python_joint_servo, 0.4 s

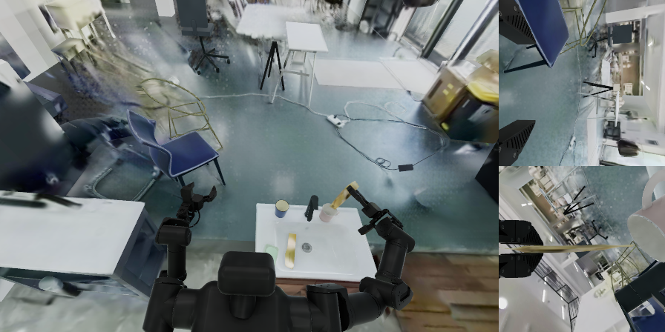R joints -23 -58 -11 -57 115 -39 -49, 594 -542 233, 89 45 -3, -36 74 57, 11. L joints -13 11 8 -134 12 67 -9, 591 235 218, 95 -15 -27, -15 -99 1, 108. Camera -101 -2 1152, 67 0 -75, 4 -100 3
right.servo_j([-0.404, -1.009, -0.194, -0.998, 2.008, -0.678, -0.848])
right.gripper.move(0.011)
left.servo_j([-0.224, 0.185, 0.136, -2.340, 0.203, 1.164, -0.155])
left.gripper.move(0.108)

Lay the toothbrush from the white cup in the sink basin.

right.servo_j([-0.393, -1.012, -0.204, -1.010, 2.002, -0.681, -0.846])
right.gripper.move(0.000)
